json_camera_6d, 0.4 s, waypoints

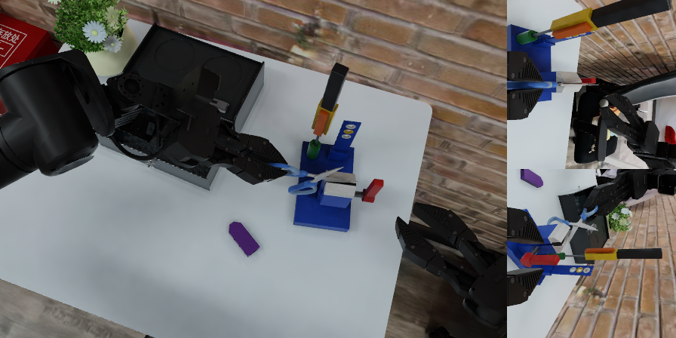R 236 76 635, -57 -57 58, 80 -56 23, 32. L 34 -1 658, 82 33 47, -15 92 -37, 9. Camera 771, 0 -38 -93
{"right": {"position": [0.236, 0.076, 0.635], "rotation": [-0.190, -0.601, -0.777, 0.798, -0.556, 0.235], "gripper": 0.032}, "left": {"position": [0.034, -0.001, 0.658], "rotation": [0.550, -0.235, -0.801, -0.150, 0.916, -0.372], "gripper": 0.009}}

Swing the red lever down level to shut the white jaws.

{"right": {"position": [0.210, 0.033, 0.672], "rotation": [-0.276, -0.540, -0.795, 0.591, -0.748, 0.303], "gripper": 0.026}, "left": {"position": [0.034, 0.003, 0.669], "rotation": [0.550, -0.242, -0.799, -0.152, 0.912, -0.381], "gripper": 0.000}}
